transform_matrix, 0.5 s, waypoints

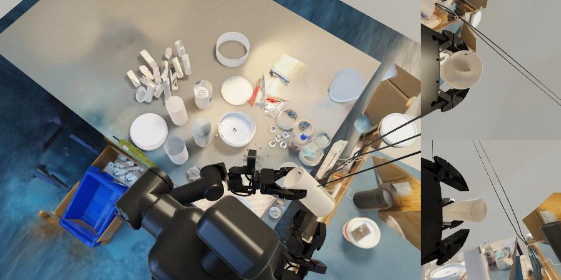R 305 -217 295, 93 24 29, 17 42 -89, 105. L 359 -127 354, 50 -83 25, -76 -28 58, 83. Camera 60 57 1280, 23 18 -96, 60 -80 0
right matrix: 0.339 0.171 0.925 0.305 -0.874 0.420 0.243 -0.217 -0.347 -0.892 0.291 0.295; gripper: 0.105
left matrix: 0.411 -0.760 0.503 0.359 0.487 -0.284 -0.826 -0.127 0.771 0.585 0.254 0.354; gripper: 0.083

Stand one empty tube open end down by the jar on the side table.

right matrix: 0.340 0.171 0.925 0.348 -0.874 0.420 0.244 -0.202 -0.347 -0.891 0.292 0.307
left matrix: 0.409 -0.763 0.501 0.360 0.487 -0.282 -0.827 -0.127 0.772 0.582 0.256 0.356; gripper: 0.069
